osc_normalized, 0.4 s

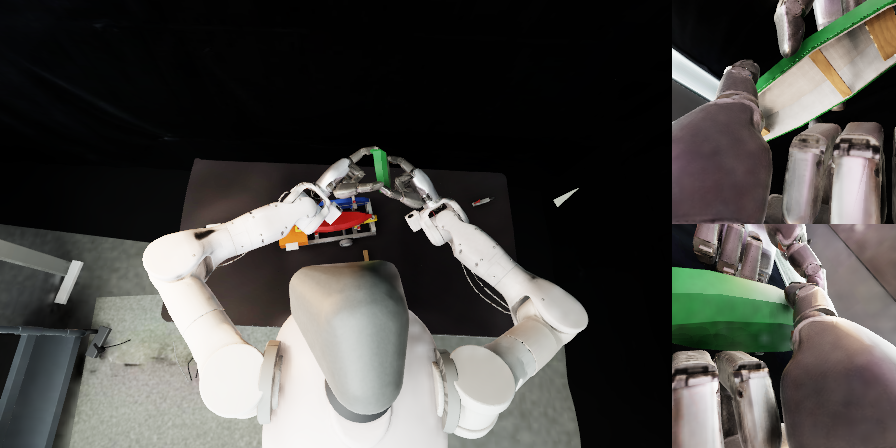R 487 -63 352, -1 99 16, -100 -1 -2, 54, tips -49 -67 196, -46 -134 200, -20 -80 98, 0 -81 92, 18 -88 81. L 488 -49 380, -3 -100 3, 100 -3 -1, 71, tips -51 59 193, -50 145 199, -16 79 100, 3 80 94, 21 85 83. Camera 67 45 1156, 34 1 -94, 4 -100 0

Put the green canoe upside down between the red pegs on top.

[0.000, 0.000, 0.000, 0.000, 0.000, 0.000, 0.13, 0.000, 0.000, 0.000, 0.000, 0.000, 0.000, 0.000, 0.000, 0.000, 0.000, 0.000, 0.000, 0.000, 0.000, 0.000, 0.008, 0.114, 0.002, 0.000, -0.001, 0.001, -0.56, 0.000, 0.000, 0.000, 0.000, 0.000, 0.000, 0.000, 0.000, 0.000, 0.000, 0.000, 0.000, 0.000, 0.000, 0.000]
